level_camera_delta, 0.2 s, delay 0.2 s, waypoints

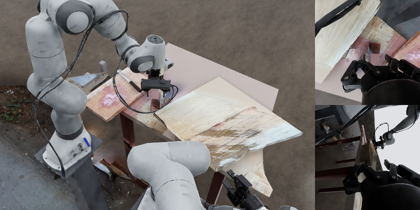R 275 1057 538, -50 4 86, 13 -98 12, 66. L -7 1074 987, 0 100 0, -100 0 6, 74. Camera 1149, 0 76 65, 100 0 0

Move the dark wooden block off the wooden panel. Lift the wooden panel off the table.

R470500545500500500499 L500530500500500500501
